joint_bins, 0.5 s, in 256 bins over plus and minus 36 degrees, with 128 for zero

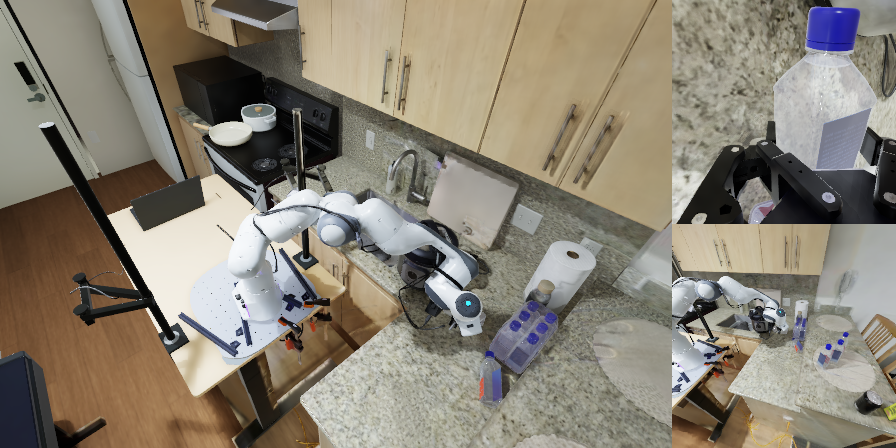R joints 46 50 -13 -84 60 126 -13, 519 -536 267, 52 22 -83, 82 14 55, 72. Camera -324 -783 1353, 50 56 -66, 74 -67 0

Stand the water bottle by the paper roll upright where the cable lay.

103 120 127 119 131 85 146 92
